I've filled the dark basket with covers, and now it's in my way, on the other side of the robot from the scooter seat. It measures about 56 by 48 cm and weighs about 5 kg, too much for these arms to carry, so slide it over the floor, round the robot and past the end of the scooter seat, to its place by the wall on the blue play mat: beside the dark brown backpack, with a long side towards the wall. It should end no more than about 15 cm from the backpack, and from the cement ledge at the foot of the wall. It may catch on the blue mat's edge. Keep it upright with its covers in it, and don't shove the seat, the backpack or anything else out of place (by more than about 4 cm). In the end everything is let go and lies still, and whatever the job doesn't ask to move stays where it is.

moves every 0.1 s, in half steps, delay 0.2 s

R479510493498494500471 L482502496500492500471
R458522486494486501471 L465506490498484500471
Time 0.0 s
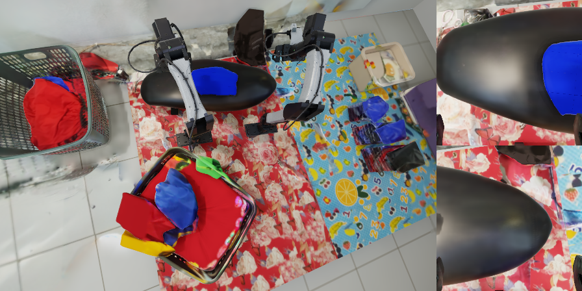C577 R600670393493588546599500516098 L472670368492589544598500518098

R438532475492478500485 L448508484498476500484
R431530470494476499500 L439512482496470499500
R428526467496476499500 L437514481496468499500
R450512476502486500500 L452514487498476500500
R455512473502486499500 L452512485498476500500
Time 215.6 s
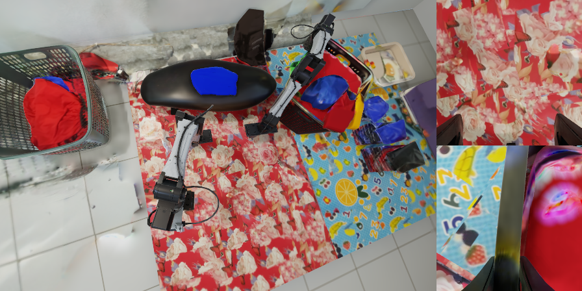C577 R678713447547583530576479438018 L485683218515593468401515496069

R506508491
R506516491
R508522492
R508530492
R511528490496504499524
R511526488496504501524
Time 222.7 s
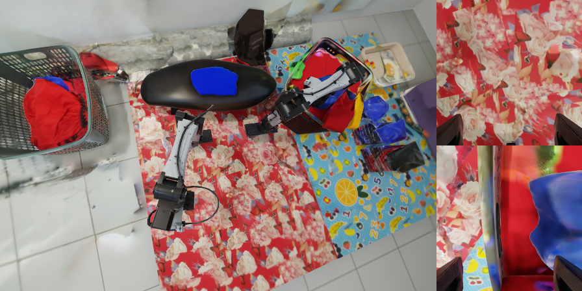C577 R650687348515599508561485577069 L485683218515593468401515496069

hold
hold
hold
hold
hold
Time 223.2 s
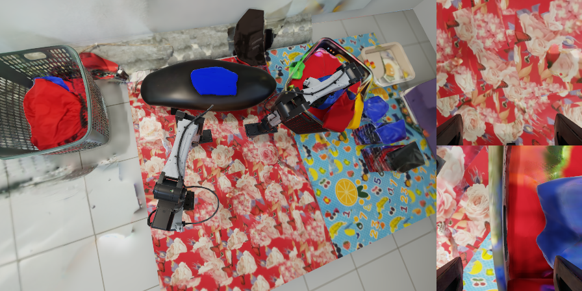C577 R649687347513599506562487578069 L485683218515593468401515496069

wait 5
R499528498503500503500
R495558495507500506500
R495584497508498508492
R503588505510496502492
R511582513513496497495
R517584514512496493500
R521582515511498490500
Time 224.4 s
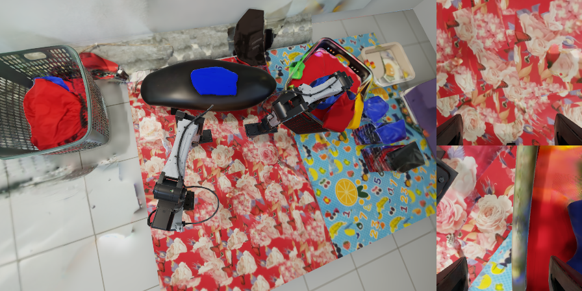C577 R645699344505600505563493577061 L485683218515593468401515496069

R525556516509498490500
R527542517509498488494
R522534513509498490494
R516528510508498494500
R514516509506498493500
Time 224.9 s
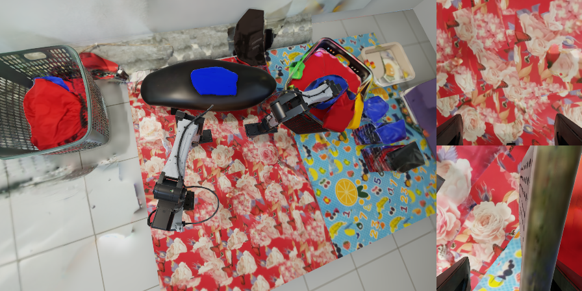C577 R645714345505600508563491577057 L485683218515593468401515496069

R512504509506498493500
R509504506505498495500
R507504506505498497460
R505504505505498497460
R500506500502498500464
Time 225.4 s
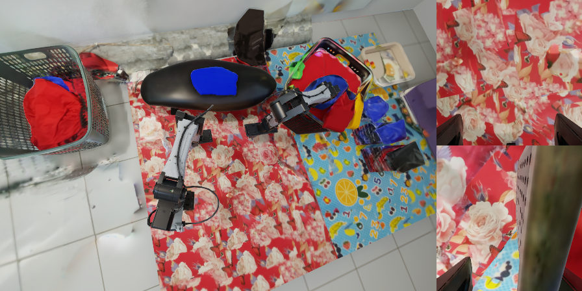C577 R647716346507599510562488577046 L485683218515593468401515496069

R483508484492500506484
R483508484490494506486
R483508484490492506487
R483508484490492506487
R485504484490492506490
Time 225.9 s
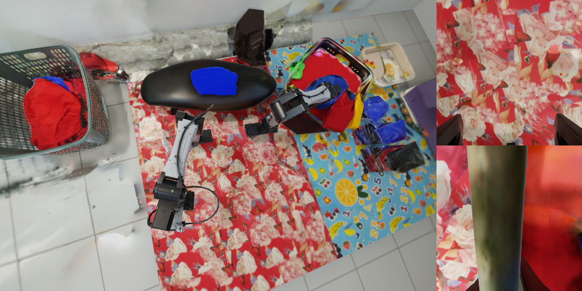C577 R649715349510598515564481575014 L485683218515593468401515496069

R489498487490492506490
R490490489490492506490
R494482490490492506490
R497472493490492506490
R499466496491492504490
R502458499491492502490
R506448499491494502490
R510442502492494500490
R513434505495494497490
R511436505497494495490
